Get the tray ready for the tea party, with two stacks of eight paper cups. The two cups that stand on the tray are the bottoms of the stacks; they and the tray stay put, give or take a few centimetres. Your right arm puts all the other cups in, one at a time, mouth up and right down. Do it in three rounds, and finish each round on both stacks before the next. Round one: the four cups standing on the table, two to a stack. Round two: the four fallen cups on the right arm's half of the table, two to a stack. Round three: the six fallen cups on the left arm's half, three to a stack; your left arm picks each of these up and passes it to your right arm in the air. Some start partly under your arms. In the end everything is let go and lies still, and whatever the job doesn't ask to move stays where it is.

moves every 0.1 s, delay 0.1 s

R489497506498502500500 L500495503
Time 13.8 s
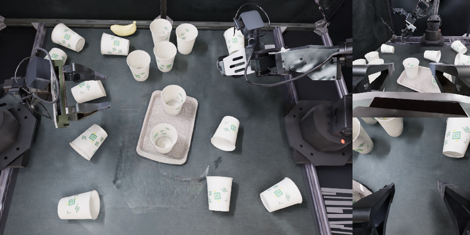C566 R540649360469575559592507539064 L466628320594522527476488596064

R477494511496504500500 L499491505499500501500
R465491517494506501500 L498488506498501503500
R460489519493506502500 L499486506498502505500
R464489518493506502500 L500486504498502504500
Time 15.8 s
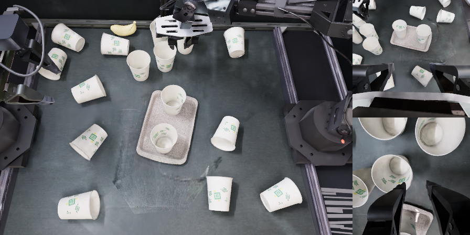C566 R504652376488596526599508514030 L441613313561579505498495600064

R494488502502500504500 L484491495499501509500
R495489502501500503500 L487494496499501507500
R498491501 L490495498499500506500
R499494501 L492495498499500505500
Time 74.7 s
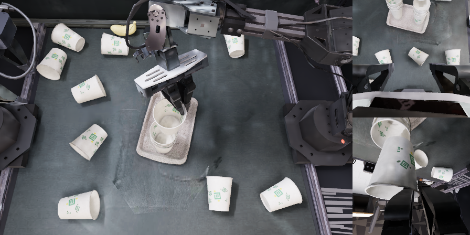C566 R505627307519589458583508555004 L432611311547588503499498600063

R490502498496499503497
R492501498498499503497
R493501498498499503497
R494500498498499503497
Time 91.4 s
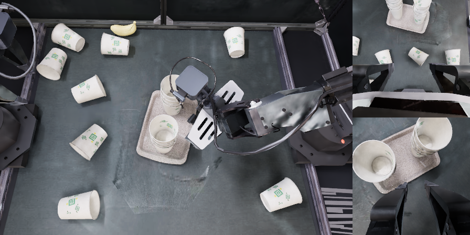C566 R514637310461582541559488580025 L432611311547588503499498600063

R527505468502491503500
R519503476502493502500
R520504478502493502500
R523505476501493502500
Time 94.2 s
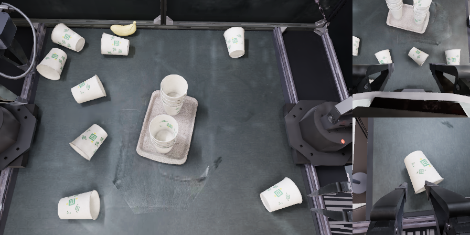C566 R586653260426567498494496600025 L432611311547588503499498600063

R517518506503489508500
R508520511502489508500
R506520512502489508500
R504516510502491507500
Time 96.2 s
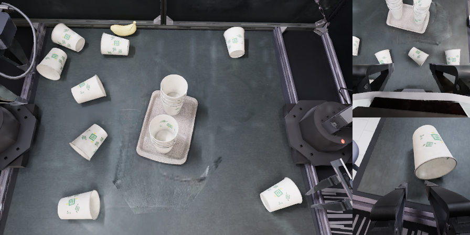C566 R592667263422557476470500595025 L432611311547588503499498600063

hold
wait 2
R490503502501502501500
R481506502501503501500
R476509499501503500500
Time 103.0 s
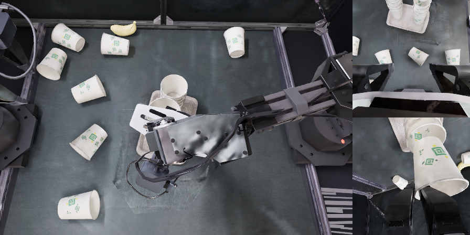C566 R506624302512587547407493537003 L432611311547588503499498600063

R500494499
R500496499
R501498499
hold
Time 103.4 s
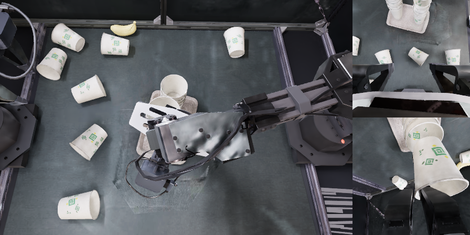C566 R506623302511588547407492537003 L432611311547588503499498600063

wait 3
R501502503498500500498
R501504505496501500498
R501510504496500500498
R502516503497500498498
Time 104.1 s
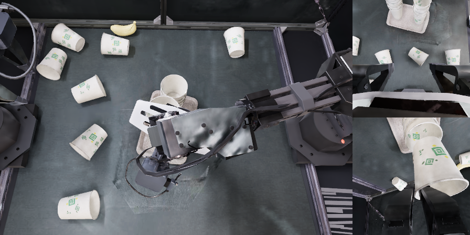C566 R505623303510589544408492537003 L432611311547588503499498600063

R503522501498500497498
R504526500
R503528501
R502528502
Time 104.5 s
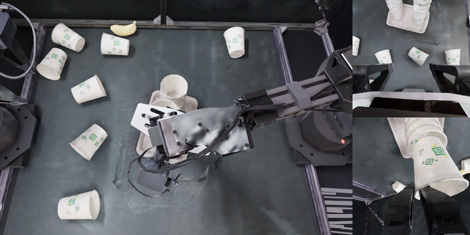C566 R506630303510590542407494536003 L432611311547588503499498600063

R502526503
R502525502
R502524502
R502523502
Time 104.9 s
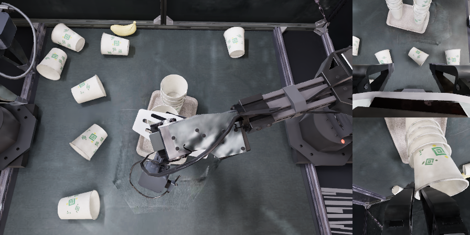C566 R505635303509590542407493536003 L432611311547588503499498600063

R502521501500501499498
R501521502
R502516502
R502513502
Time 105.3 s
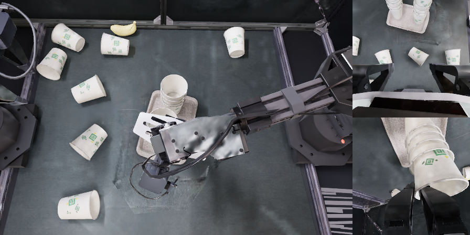C566 R505638302508591541407492535003 L432611311547588503499498600063

R503512501501502498523
R504512501501502497523
R504512502501501497516
R504512502501501497500
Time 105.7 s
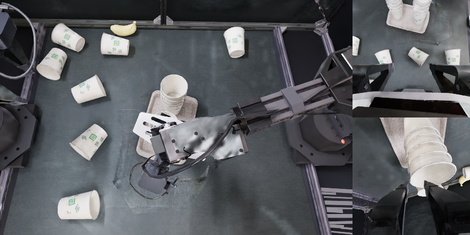C566 R505638302508591541407492536024 L432611311547588503499498600063

R502510501
R501506501
R501503501
R499492500500500501500
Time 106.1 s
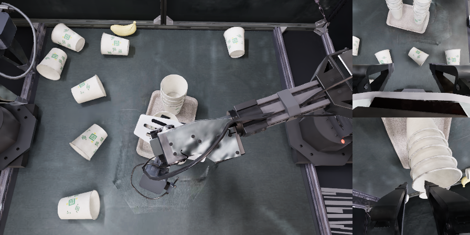C566 R506640303510590542407493537024 L432611311547588503499498600063

R497483499
R500470507
R503461514
R511470524500499500539
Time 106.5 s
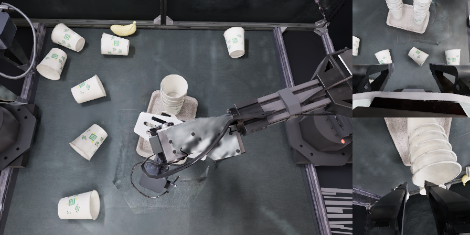C566 R507636305512590542407495537024 L432611311547588503499498600063

R517479531501498500539
R523492534502498497525
R519496526501498498506
R518499527501497499500
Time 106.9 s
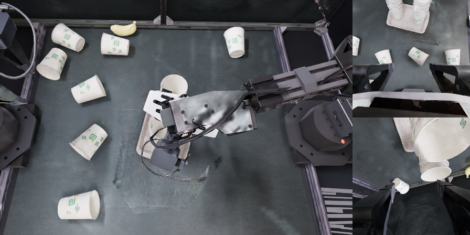C566 R513633315515589544407498536063 L432611311547588503499498600063

R519501529501495499500
R521503533501495499500
R516501527501496500500
R517503528501496500500
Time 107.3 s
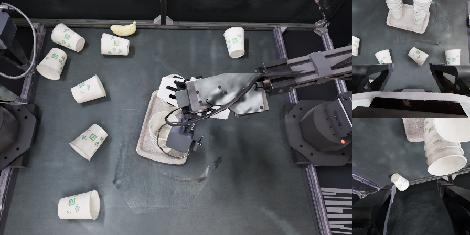C566 R519635326515588545405499532063 L432611311547588503499498600063

R518504530501495500500
R520505534501495500500
R515503525501496500500
R515505524501496499500
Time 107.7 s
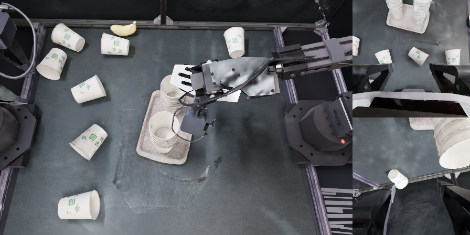C566 R525637337513588546404499529063 L432611311547588503499498600063

R517508526502495499500
R520510532502495499500
R515507525501496499500
R516508524501496499500
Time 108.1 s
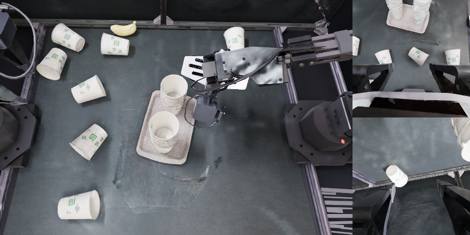C566 R531640346512587548403500524063 L432611311547588503499498600063

R518510525501495499500
R521512530502494499500
R516509523501496499500
R516510522501496499500
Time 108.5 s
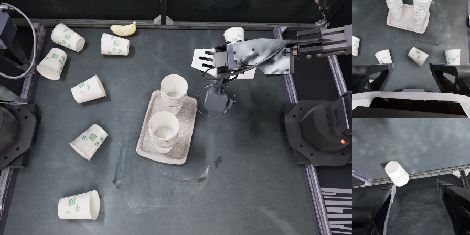C566 R537644355511586550402501520063 L432611311547588503499498600063

R519512524502494499500
R523515530502494499500
R517510522501496499500
R517510522501496498500
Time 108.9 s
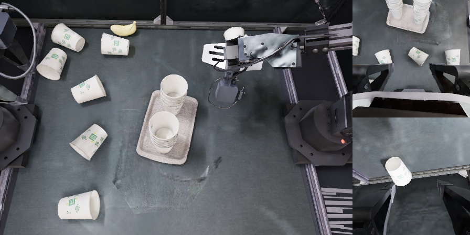C566 R544649364509585551401501515063 L432611311547588503499498600063

R520512524502495498500
R523514529502494499500
R519511522501496499500
R518510521501495499500
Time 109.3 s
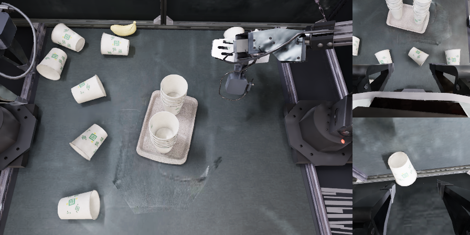C566 R551653373507585553401502511063 L432611311547588503499498600063

R518510521502494499500
R519510522502495499500
R517509519501496498500
R512507514501496498500
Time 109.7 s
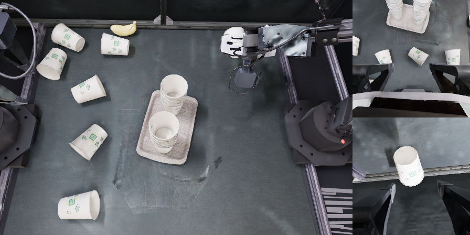C566 R557656380505584554400502506063 L432611311547588503499498600063

R507508511501495499500
R504508509501494499500
R503508509501494499500
R502509507500494499500
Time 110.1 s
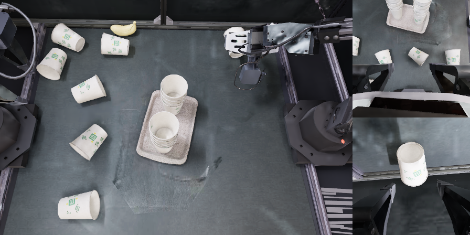C566 R559657384502583556400501502063 L432611311547588503499498600063

R502510506500495498500
R502509506500495498500
R503510506500495498500
R503509504500496498500
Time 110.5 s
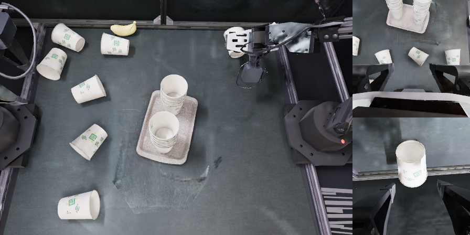C566 R559659387498582557400500497063 L432611311547588503499498600063

R502507502500497498500
R501506500
R500505499
R501505499
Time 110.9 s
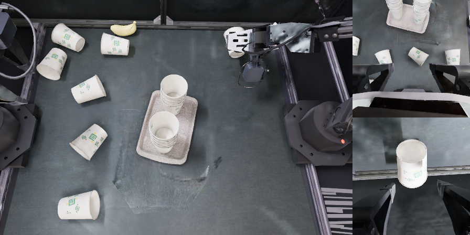C566 R559659388497582557400500495063 L432611311547588503499498600063

R501505499
R501504499
R500502499
hold
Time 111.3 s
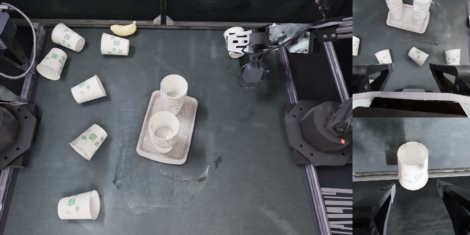C566 R559661387498582557400502495063 L432611311547588503499498600063

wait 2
R502510502499500499500
R504519503499500498500
R503523505
R502523507
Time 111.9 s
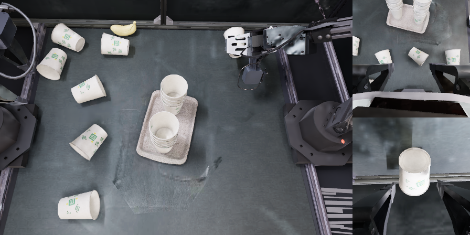C566 R560667388500583556400504495063 L432611311547588503499498600063

R499520508
R499518508
R498513507501499501500
R496509507
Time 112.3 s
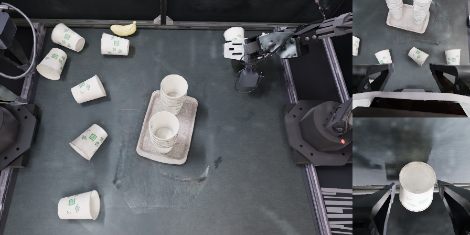C566 R560673390500583556400504494063 L432611311547588503499498600063

R497504505
R499500503
R497497503501500502484
R499497503501501502484
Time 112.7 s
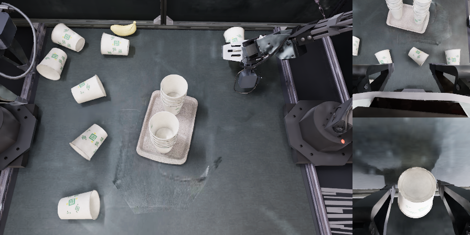C566 R560674391499583556400504493057 L432611311547588503499498600063

R499497503501501502491
R499498502501501501493
R499498501500500501493
R499498501500500501493
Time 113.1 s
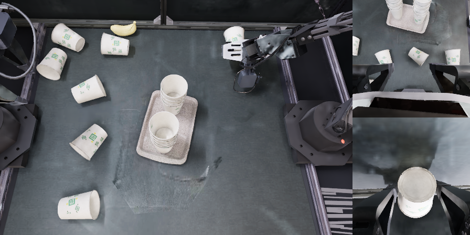C566 R560674391499583556400502494055 L432611311547588503499498600063

R498490502501500501490
R496480504502500502490
R491471499502502502490
R485466494502504503490
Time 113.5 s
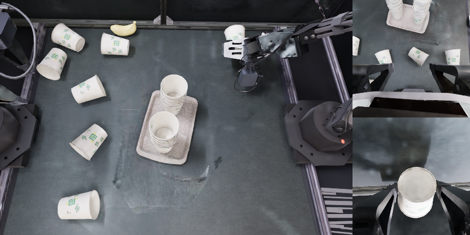C566 R560670391499582557400502495055 L432611311547588503499498600063

R481476482500509501490
R478487472499512500490
R481494466499517500490
R484496466499521500490
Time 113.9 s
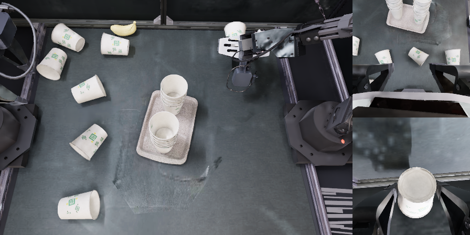C566 R554664383507582556401501510055 L432611311547588503499498600063

R487497468499521500490
R490497473500518500490
R491498478500514500490
R493498485500509500490
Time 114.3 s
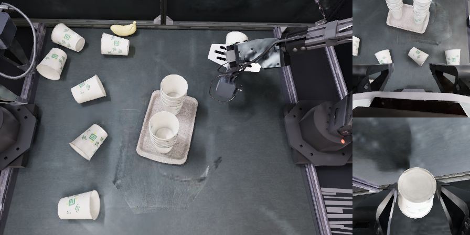C566 R552664373520583553406501533055 L432611311547588503499498600063

R496501489500508500490
R498504491500507500490
R498505492500506500490
R497505492500505500490
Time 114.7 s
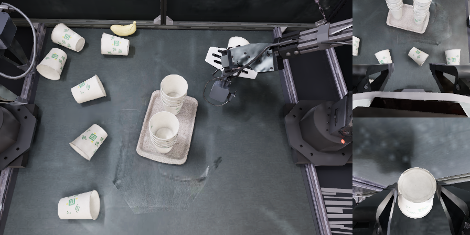C566 R552665369525583550409502542055 L432611311547588503499498600063

R498504493500506500490
R498504493500505500490
R498504493500505500490
R497503495500503501490
